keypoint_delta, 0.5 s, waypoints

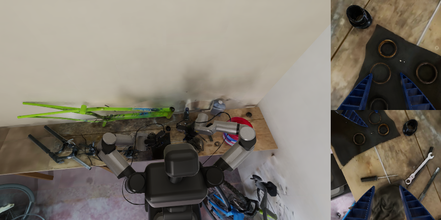R 136 1165 442, -29 95 8, 28 0 96, 45. L -67 1277 449, 41 86 31, 59 0 -81, 50. Camera 1293, -1 86 51, 100 2 0

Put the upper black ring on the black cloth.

R500500500499500496501500504 L490470505500500499499501498
